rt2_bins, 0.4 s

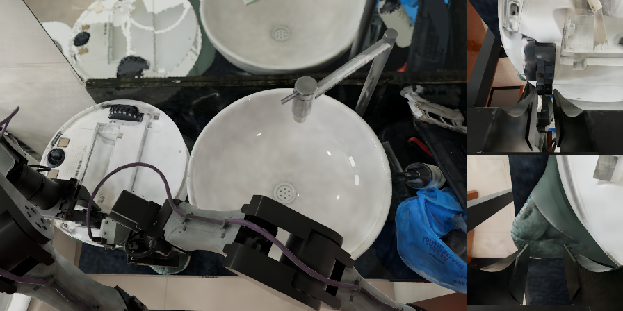R 168 221 55, -1 41 -91, 100 1 -1, 44. L 224 370 127, -6 -22 -97, 98 -18 -2, 19. Camera -2 7 930, 41 8 -91, 3 -100 -7

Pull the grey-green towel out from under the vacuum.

0 128 128 127 128 128 128 255 128 128 128 129 128 128 255
